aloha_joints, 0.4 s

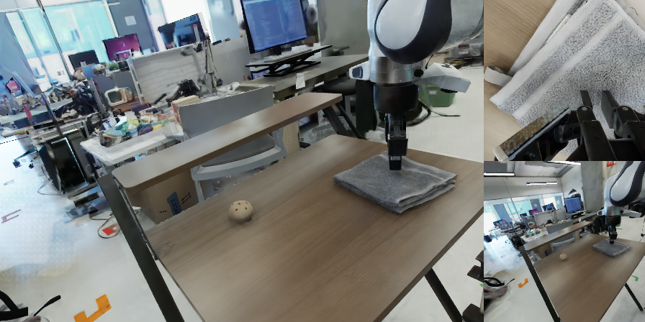R joints -15 43 5 -113 -7 155 -39, 589 -94 47, 0 1 -100, -56 83 1, 18. Camera 272 436 358, 80 -45 -40, -56 -81 -20
[-0.258, 0.748, 0.088, -1.964, -0.127, 2.709, -0.675, 0.21]

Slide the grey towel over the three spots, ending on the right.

[-0.249, 0.748, 0.079, -1.962, -0.130, 2.704, -0.671, 0.40]
